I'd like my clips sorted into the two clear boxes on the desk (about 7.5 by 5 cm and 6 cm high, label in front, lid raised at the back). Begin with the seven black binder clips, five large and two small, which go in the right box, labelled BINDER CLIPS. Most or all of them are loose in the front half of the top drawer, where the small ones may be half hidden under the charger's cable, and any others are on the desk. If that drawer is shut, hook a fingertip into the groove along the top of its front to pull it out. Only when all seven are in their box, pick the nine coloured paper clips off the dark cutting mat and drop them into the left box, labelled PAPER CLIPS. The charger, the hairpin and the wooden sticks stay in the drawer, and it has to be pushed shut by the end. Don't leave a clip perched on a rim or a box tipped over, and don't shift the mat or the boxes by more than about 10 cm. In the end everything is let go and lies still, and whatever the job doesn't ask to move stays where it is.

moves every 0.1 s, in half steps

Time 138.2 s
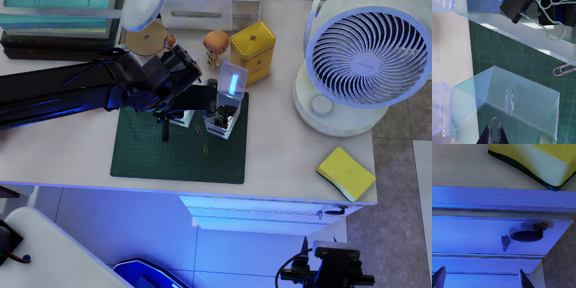C570 R545689267506550586600502492053 L474670338513591540492541409008

L500498500500500500512
L497474495501506502512
L494452487500512507505
L503446469504538519500
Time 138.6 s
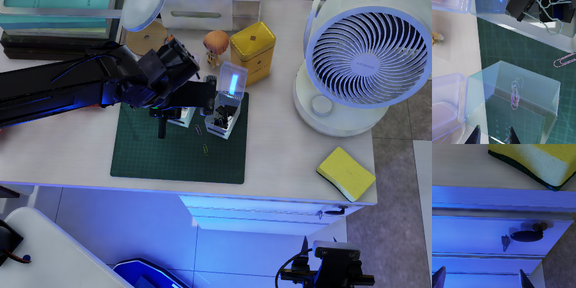C570 R545689267506550586600502492053 L474664337514590541486542411021

L512458453506560530500
L522482434505574540500
L530492426507576542500
L536518422507578542500
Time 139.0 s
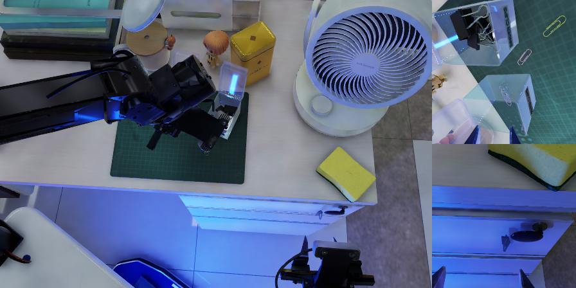C570 R545689267506550586600502492053 L480659325513591539440539430021

L537542419507578542500
L532562430505576540500
L530570438504574538500
L516570470504550527500
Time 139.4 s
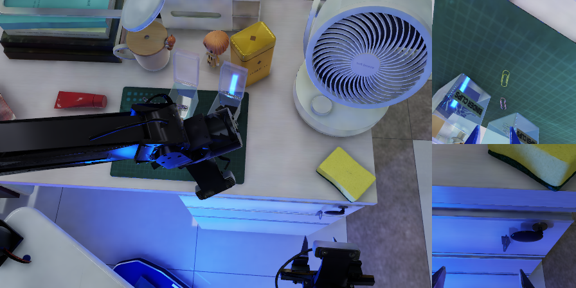C570 R545689267506550586600502492053 L487667312510592537410524464021

L504564495503528515500
L500536507502510506500
L499518506
L497508502
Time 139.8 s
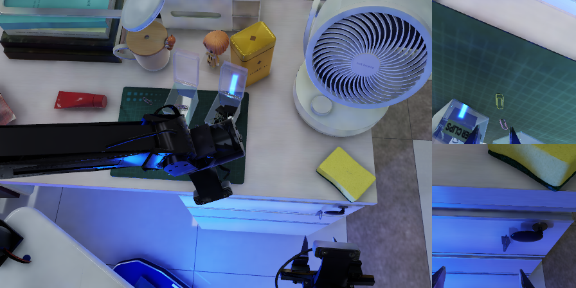C570 R545689267506550586600502492053 L488674312509592537405520475022

L496508501
L496508501
L496508501
L497508499
L496506498
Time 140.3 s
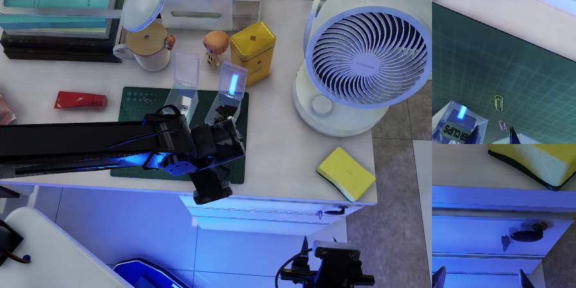C570 R545689267506550586600502492053 L488675312509593537405519475022

hold
hold
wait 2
L504516509
L506534520
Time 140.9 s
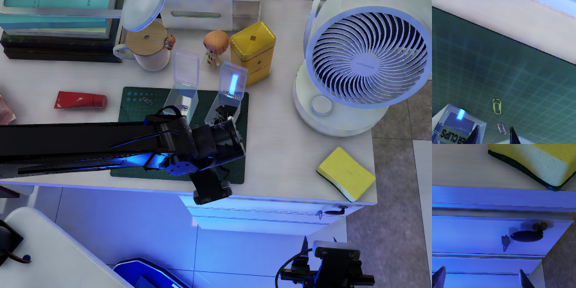C570 R545689267506550586600502492053 L487676312508593537405518475022

L506536515
L503528508
L506522501
L504524499
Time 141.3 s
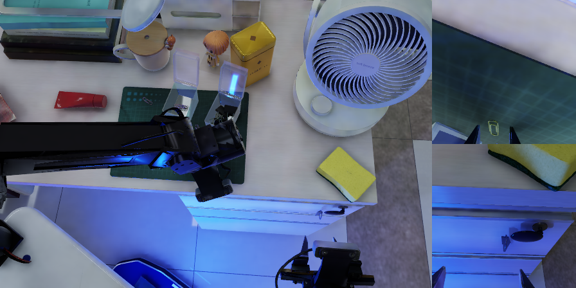C570 R545689267506550586600502492053 L488682314508593537405518475022

L503516498
L503512498
L502512496
L502512496
L502512496
L501512497
L502512496
L502512496
L502512496
L501512497
L501512497
L499512496
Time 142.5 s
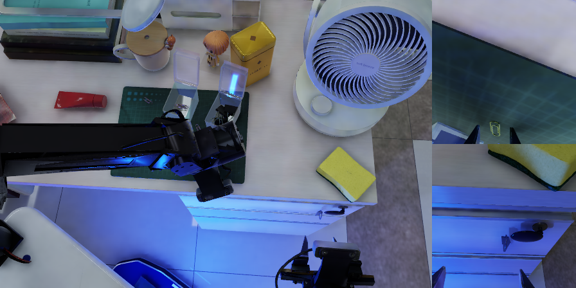C570 R545689267506550586600502492053 L488682315508592539405519475022

L499512496
L499508496
L499506496
L499508496496500501478
L499508496496500501478
L501506494496500501492
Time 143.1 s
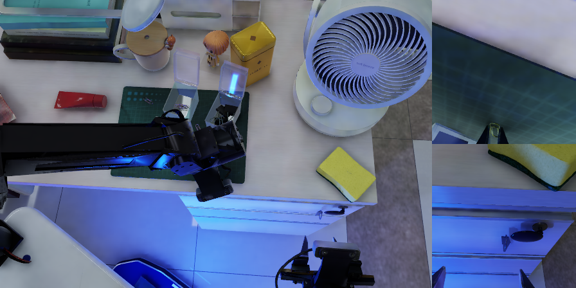C570 R545689267506550586600502492053 L488682315508592539405519475006

L501506494496500501495
L501506494496500501495
L501506494496500501495
L501506494
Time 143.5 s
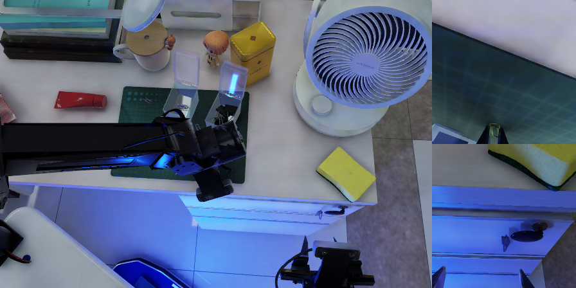C570 R545689267506550586600502492053 L488682315508592539405518475006

L501506494
L501506494
L501506494
L501504494
L501506494
L501506494
L501504494
L501504494
L499480491496496498495
L499456488495492496495
L494418492493470486495
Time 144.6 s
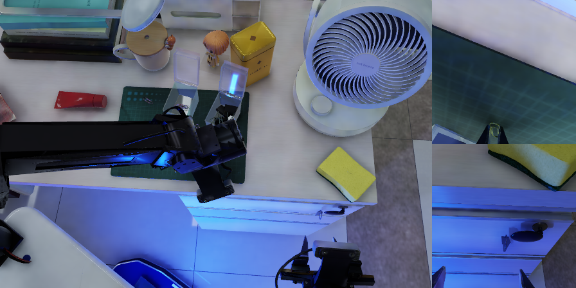C570 R545689267506550586600502492053 L488680313507594534406518470006

L491384504495450475495
L482390527495434467495
L468416549490426468495
L461440563489424469495
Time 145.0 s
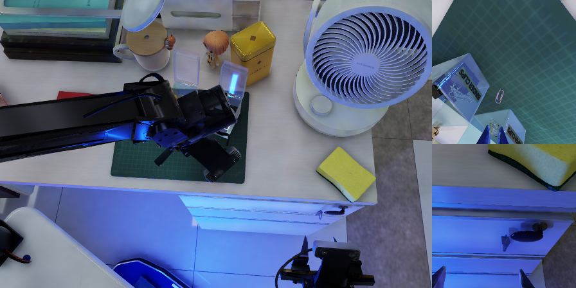C570 R545689267506550586600502492053 L484665318511594531430529435006

L464444564490424468495
L466456564490424468495
L466468564487426467495
L466482567487426467495
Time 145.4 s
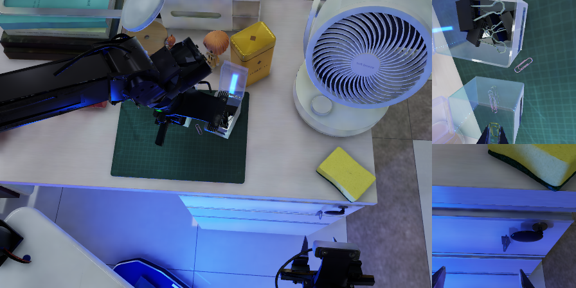C570 R545689267506550586600502492053 L477661331514595527474530408006

L468488566487424467495
L482510548489436474495
L496526529493448478495
L506536515498470487495
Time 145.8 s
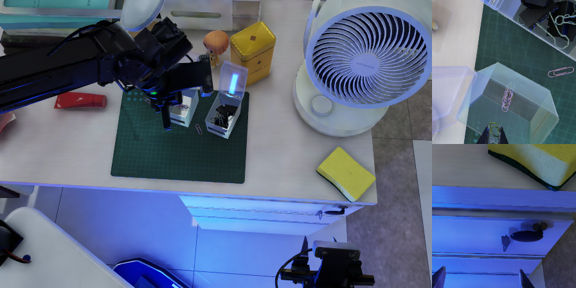C570 R545689267506550586600502492053 L474667338518595525514523404006

L507536514503486493495
L505514514506494498495
L503494512506496498495
L501484509506498498495
